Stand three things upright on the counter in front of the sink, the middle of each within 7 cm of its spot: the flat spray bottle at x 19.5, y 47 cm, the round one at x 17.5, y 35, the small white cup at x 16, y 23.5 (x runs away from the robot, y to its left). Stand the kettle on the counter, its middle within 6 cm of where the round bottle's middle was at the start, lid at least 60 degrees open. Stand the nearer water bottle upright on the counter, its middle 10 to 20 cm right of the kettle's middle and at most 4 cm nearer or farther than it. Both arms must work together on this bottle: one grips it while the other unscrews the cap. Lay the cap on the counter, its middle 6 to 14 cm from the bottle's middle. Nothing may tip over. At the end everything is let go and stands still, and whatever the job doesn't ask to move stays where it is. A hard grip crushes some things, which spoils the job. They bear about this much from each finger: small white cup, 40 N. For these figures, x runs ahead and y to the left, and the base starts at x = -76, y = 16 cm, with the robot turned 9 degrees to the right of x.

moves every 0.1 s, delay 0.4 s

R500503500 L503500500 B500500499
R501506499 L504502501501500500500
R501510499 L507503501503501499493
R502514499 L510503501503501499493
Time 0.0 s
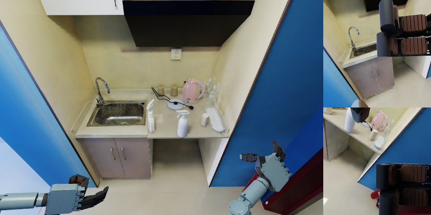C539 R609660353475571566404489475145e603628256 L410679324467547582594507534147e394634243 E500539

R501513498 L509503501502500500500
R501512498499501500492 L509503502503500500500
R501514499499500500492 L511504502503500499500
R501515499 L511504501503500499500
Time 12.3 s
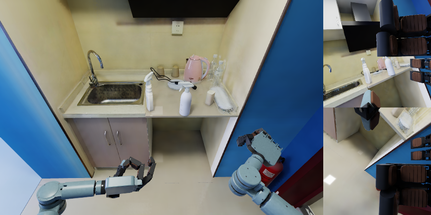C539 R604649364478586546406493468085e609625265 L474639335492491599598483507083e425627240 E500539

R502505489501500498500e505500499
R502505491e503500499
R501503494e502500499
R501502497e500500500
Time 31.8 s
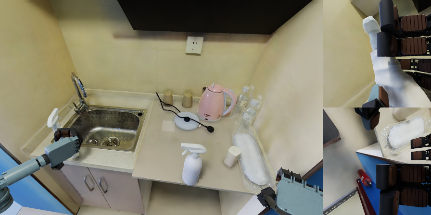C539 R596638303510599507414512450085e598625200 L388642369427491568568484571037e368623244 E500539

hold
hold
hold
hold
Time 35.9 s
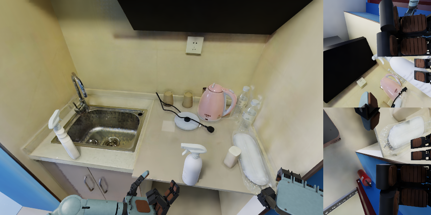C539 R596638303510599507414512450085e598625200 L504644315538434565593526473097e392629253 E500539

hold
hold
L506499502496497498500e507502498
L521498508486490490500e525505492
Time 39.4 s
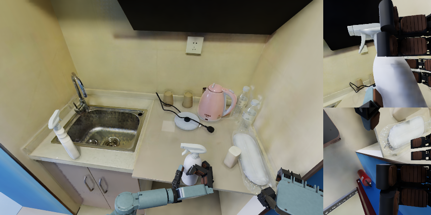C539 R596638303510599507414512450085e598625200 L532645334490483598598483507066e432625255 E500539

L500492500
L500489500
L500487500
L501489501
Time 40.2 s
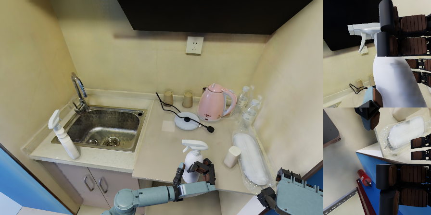C539 R596638303510599507414512450085e598625200 L532639334490484598598482507066e430625257 E500539

L500491500
L500494501
L500498501
hold
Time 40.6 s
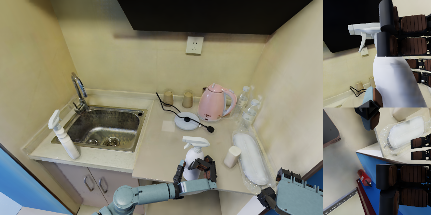C539 R596638303510599507414512450085e598625200 L532635334490484598598482507066e428624259 E500539

hold
L497500502e499501500
L490499509499498499490e498502498
L479498518497495496490e498504495
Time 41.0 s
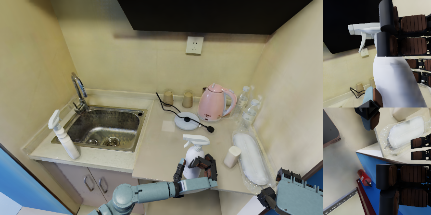C539 R596638303510599507414512450085e598625200 L532633334490484598598482507066e428624259 E500539

L468498526496492495490e496505491
L457500532496489495490e496506490
L444501537496487494490e494507488
L433504537496486495490e493508486
L421507535498485496490e492508485
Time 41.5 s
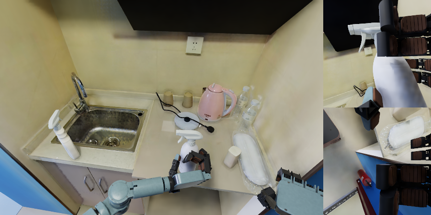C539 R596638303510599507414512450085e598625200 L524632341482488598596478515066e427626257 E500539

L413510531499484498490e490508484
L407512525499484500490e490508484
L405511517500485502490e489507484
L406510509500485504490e488507484
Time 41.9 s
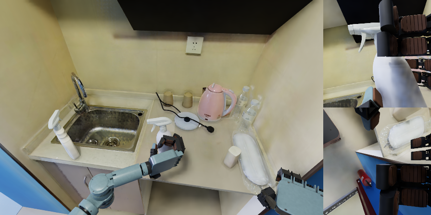C539 R596638303510599507414512450085e598625200 L495633357462494592589472535066e424629252 E500539

L414508502501486506490e488506485
L421505497501488507490e489505486
L432505493501491507490e490504488
L445502491501493507490e491503489
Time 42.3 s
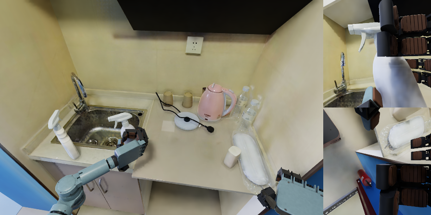C539 R596638303510599507414512450085e598625200 L455637365442493581579474555066e419632245 E500539

L461501492500494505490e493502492
L478500495500497503490e496501495
L492500498e499501498
hold
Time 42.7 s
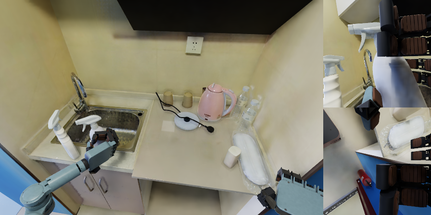C539 R596638303510599507414512450085e598625200 L425639363431486571573481566066e415633240 E500539

hold
hold
hold
L500503500
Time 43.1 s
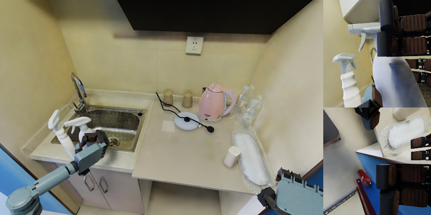C539 R596638303510599507414512450085e598625200 L419639362430484569571483568066e414634239 E500539

L500505500
L500508500
L500511500
L500512500
L500512500
L501509500
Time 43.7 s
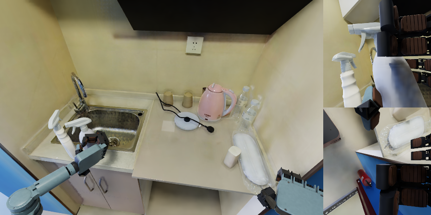C539 R596638303510599507414512450085e598625200 L419641362430483570572483568065e414634239 E500539

L500507500
L500504500500500500534
L500501500500500500533
L500500500500500500518
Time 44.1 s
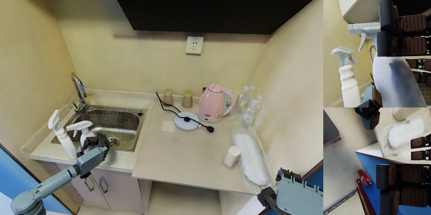C539 R596638303510599507414512450085e598625200 L419646362430483570572483568065e414634238 E500539

hold
hold
hold
hold
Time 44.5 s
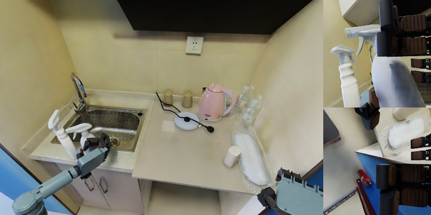C539 R596638303510599507414512450085e598625200 L419646362430483570572483568087e415634238 E500539

L502499496
L504498493
L506498491500500500506
L507497489500500500506
L505497491
L505497492
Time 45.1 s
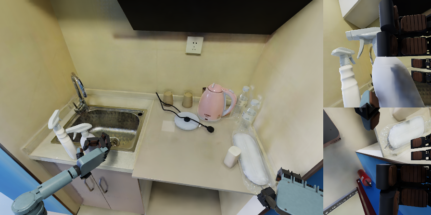C539 R596638303510599507414512450085e598625200 L420645361431482570572483567088e415634237 E500539

L505497491
L505497492
L504494494
L505490494
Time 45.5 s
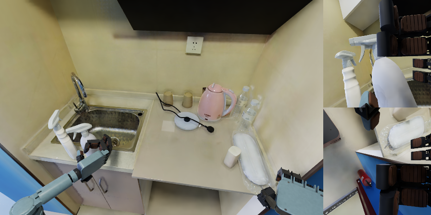C539 R596639303510599507414512450085e598625200 L423643357431482570572483567092e417633233 E500539

L504492495
L504491496
L504489496
L504490496
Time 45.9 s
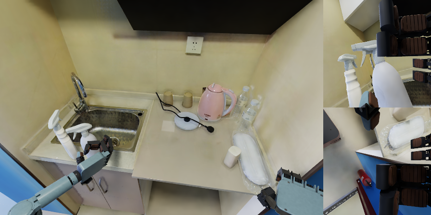C539 R596639303510599507414512450085e598625200 L425640354431482570572483567092e418633230 E500539

L503492497
L503491497
L502495498
hold
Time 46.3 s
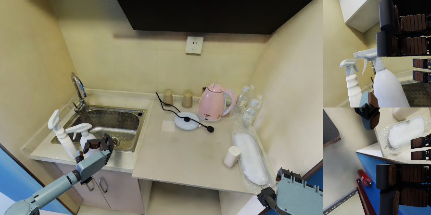C539 R596639303510599507414512450085e598625200 L426636352430482569572483568092e419633229 E500539

hold
hold
L508502496499502500500e499500497
L530508486496507499500e496499490
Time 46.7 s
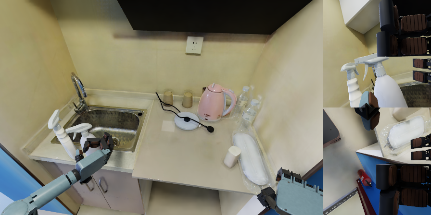C539 R596639303510599507414512450085e598625200 L427634351430482569572483568092e419632227 E500539

L556515471493514499500e491498482
L575520453491520499500e487496476
L584522434488524498500e483494471
L583520420486525497500e481493471
L574515415487523497500e481491472
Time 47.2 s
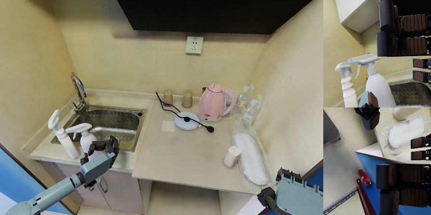C539 R596638303510599507414512450085e598625200 L440637345438488578578486560092e417632223 E500539

L560508418488520497500e483491476
L541504432490516498500e486492482
L523501458494510499500e491495489
L508501484498503500500e496498496
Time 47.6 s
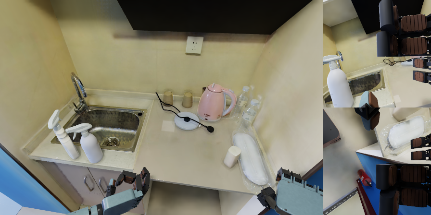C539 R596638303510599507414512450085e598625200 L478646308473509596596491528093e410629212 E500539

L502500497
hold
hold
hold
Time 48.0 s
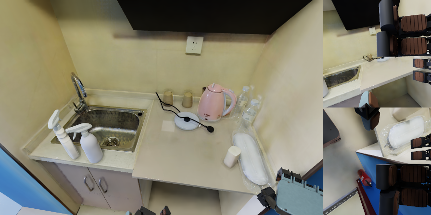C539 R596639303510599507414512450085e598625200 L487646293484517597598491517093e406627207 E500539

B505501503
B510503507
B514504510
B517506511
B518507512
B518507513
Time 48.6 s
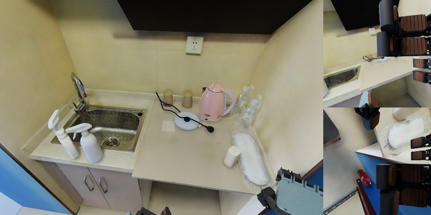C539 R596639304510599507414512450085e598625201 L487646294484517597598492518093e406626207 E500539

B518507513
B518507513
B518507513
B518507513
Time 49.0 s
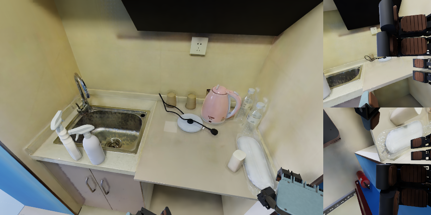C538 R590634302510599507414512450085e593621199 L481642291484517597598492518093e400622205 E500539

B518507513
B518507513
B517506513
B517506513
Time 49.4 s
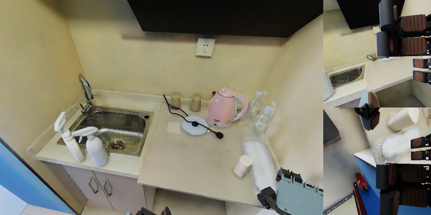C539 R593638303510599507414512450085e595625200 L484646293484517597598492517093e403626206 E500539

B517506513
B518507513
B518507513
B518507512
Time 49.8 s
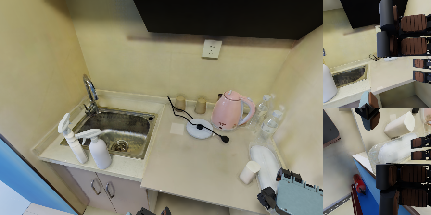C539 R592638303510599507414512451085e594624200 L483646294484517597598492517093e401626207 E500539

B518507513
B518507513
B518507513
B518507513
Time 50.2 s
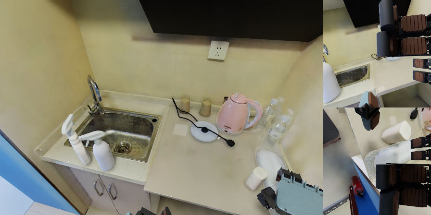C539 R593638302510599507414512450085e595624199 L484645292484517597598492517093e403626206 E500539

B518507513
B513505509
B508503506
hold
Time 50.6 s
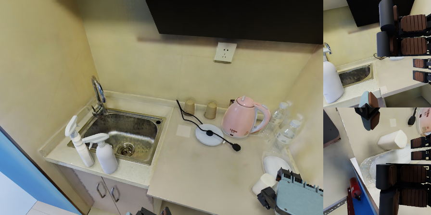C539 R594634305510599507414512450085e596621201 L485642294483517597598492518093e404622207 E500539

hold
hold
hold
hold
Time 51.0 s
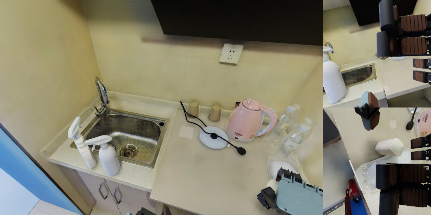C539 R593637302510599507414512450085e595623199 L484645292484517597598492517093e403625206 E500539

R506502505e502501502
R520504516e506503506
R531502523e509504509
R527498519e507503508
R512498508e503502503
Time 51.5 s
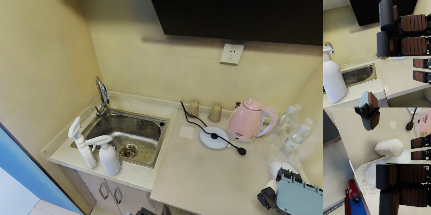C539 R595637304510599507414512450085e596624200 L484645292484517597598492517093e403625206 E500539

R503500502
hold
hold
hold
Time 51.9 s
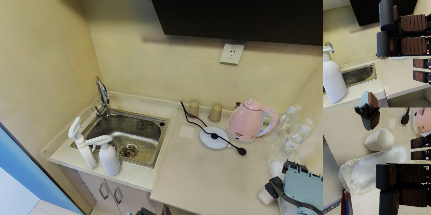C539 R604637310510599507414512451085e598624202 L484645292484517597598492517093e403625206 E500539

R501505500
R501510499
R502513500
R502514501
R502512501
R502511502
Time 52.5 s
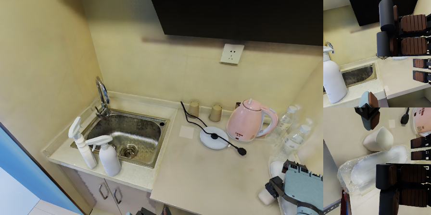C539 R604639310510599507414512450085e599624202 L484645292484517597598492517093e403625206 E500539

R501511503500500499494
R501511503500500499494
R501510502
R501510502
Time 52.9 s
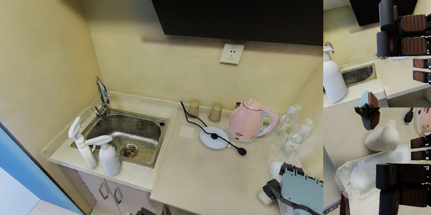C539 R604644311510599507414512450085e600625202 L484645292484517597598492517093e403625206 E500539

R501511503
R501511503
R501509502500500500495
R501506501500500500495
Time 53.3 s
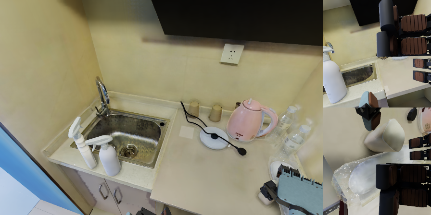C539 R605649312510599507414512450080e601625204 L484645292484517597598492517093e403625206 E500539

R501503501499500500460
R500501501499500500460
R500501500500500500483
R500501500500500500486
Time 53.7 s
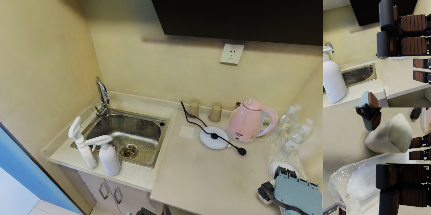C539 R605652313510599507414512450075e601626205 L484645292484517597598492517093e403625206 E500539

R500500500500500500486
R500500500500500500486
R500496500
R500492500
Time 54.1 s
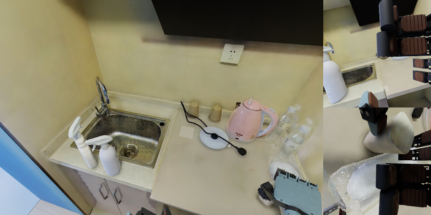C539 R605653313510599506414512450042e601626205 L484645292484517597598492517093e403625206 E500539

R500489500
R500487500
R500490500
R500490500
R500488500
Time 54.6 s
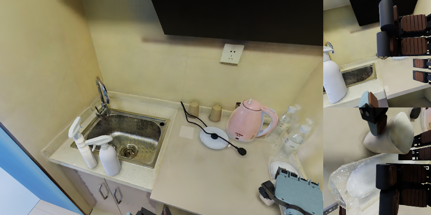C539 R605649313511599506414512450042e601626205 L484645292484517597598492517093e403625206 E500539

R500490500
R500492500
R499492500
R499495500
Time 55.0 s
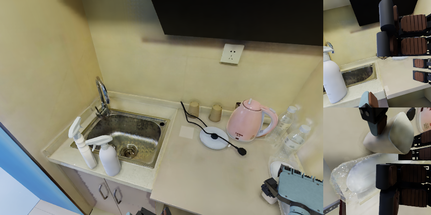C539 R605644313511599506414512450042e600626204 L484645292484517597598492517093e403625206 E500539

hold
hold
hold
R495502504500498501490e501501502
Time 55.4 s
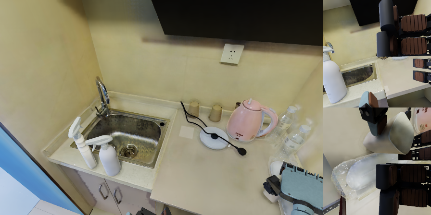C539 R605641313510599506414512450042e599625204 L484645292484517597598492517093e403625206 E500539

R478506513500494503490e499505509
R455511523500488505490e495509518
R432514533500482507490e492512527
R413513538501478508490e489513535
R398508538501473508490e488513543
